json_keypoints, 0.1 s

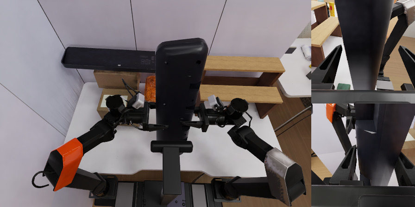R 200 -57 340, -1 100 2, 98 1 -17, 53. L 197 14 344, 0 -100 1, -98 0 19, 93. Camera -111 40 901, 55 2 -84, 2 -100 -1
{"right": {"points": [200.4, -177.1, 336.8, 163.4, -57.6, 346.2, 235.6, -56.7, 333.4]}, "left": {"points": [197.7, 133.6, 343.3, 141.9, 13.8, 354.9, 253.1, 13.4, 333.8]}}

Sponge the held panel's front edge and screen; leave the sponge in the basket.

{"right": {"points": [200.7, -177.1, 336.8, 183.1, -57.4, 342.7, 216.0, -57.0, 336.9]}, "left": {"points": [199.2, 131.2, 341.3, 143.2, 11.3, 352.5, 254.9, 11.0, 331.3]}}
